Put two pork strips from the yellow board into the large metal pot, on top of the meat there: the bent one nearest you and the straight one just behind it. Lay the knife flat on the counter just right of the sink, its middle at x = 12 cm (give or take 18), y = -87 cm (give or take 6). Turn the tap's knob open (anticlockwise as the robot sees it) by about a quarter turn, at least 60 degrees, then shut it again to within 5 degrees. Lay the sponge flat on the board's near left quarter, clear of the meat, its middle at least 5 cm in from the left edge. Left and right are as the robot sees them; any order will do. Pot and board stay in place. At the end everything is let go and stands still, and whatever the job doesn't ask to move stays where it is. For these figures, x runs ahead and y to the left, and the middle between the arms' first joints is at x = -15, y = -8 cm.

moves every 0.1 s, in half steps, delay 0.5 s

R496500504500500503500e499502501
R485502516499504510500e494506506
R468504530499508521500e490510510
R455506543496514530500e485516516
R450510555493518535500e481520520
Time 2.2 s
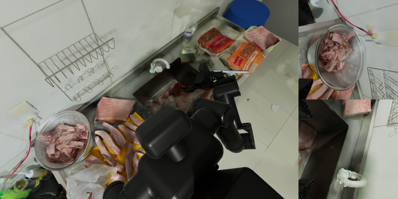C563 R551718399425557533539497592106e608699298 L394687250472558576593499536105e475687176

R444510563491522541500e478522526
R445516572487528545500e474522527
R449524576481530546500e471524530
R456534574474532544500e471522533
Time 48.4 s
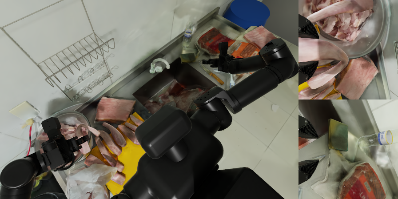C563 R605725451482568571598507518042e623616351 L413690300494591541590487542043e413640200

L500496503
hold
hold
hold
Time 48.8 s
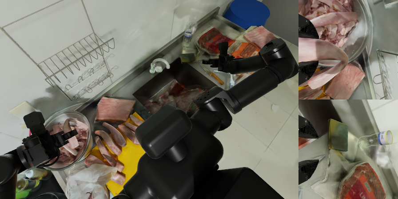C563 R605725451482568571598507518042e623616351 L406685303492590543589487543043e412639204

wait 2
L499502501e500500503
L492506506500500497490e497500506
L482514513501502496490e495498511
L472522515501502493490e493498516
L465528513500502492490e493498518
L456534511500500492490e490496521
L451538505498500490490e492494523
L448542497494500489490e491492527
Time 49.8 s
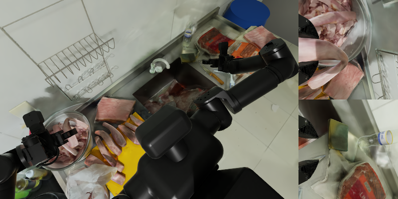C563 R605725451482568571598507518042e623616351 L404686305494589544590486542043e411639205

L445546488491500489490e491490530
L445546480490498487490e492488528
L444542468490496487490e493488527
L447536460487494487490e493488524
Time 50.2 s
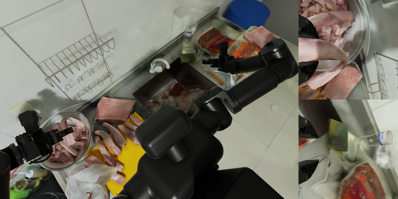C563 R605725451482568571598507518042e623616351 L396692308500589545589480540043e409638209

L450532454487492487490e493488524
L454524455489492489490e496488521
L461518454490490490490e497488517
L468512461491492492490e499490516
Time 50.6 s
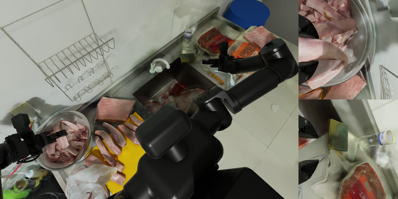C563 R605725451482568571598507518042e623616351 L386701304508592539587474542043e408636215

L475508468493494493490e497492514
L487504482496496496490e499494510
L496502490e499498504
L499502496
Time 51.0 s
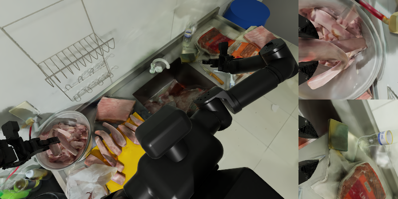C563 R605725451482568571598507518042e623616351 L377706296514593533583471548043e407634219

hold
L500502497
hold
hold
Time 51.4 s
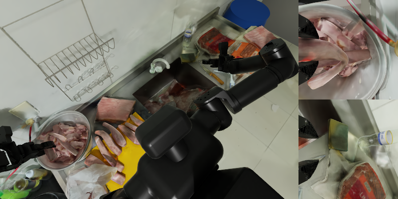C563 R605725451482568571598507518042e623616351 L373707292516594530580470551043e406633221

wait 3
L501512499
L501524499
L501530499
L501532499497500500490
L503532497e500494500
L503532497e500494500
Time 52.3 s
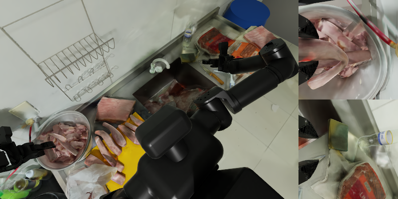C563 R605725451482568571598507518042e623616351 L373707292516594530580470552043e406633221

L501530496
L501528499
L503528497
L501520496499500499515
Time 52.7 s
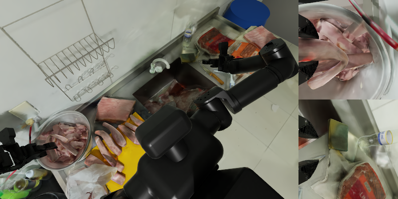C563 R605725451482568571598507518042e623616351 L373713292516594530580470552043e406634220

L501510496499500499515
L500504497497500500514
L500504497499500501506
L500504497
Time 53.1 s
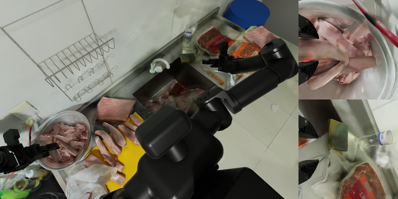C563 R605725451482568571598507518042e623616351 L373718292516594530580470552043e406634220

hold
hold
hold
L500480500
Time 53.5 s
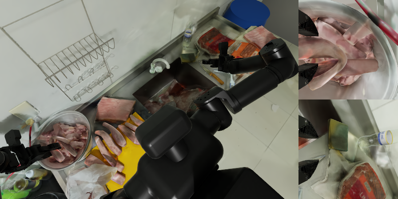C563 R605725451482568571598507518042e623616351 L373719292516594530580470552056e406635221

L500460500
L500430503504498501500
L504412501507498504500e511460477
L515412496516500512500e523476430
L525422488523500519500
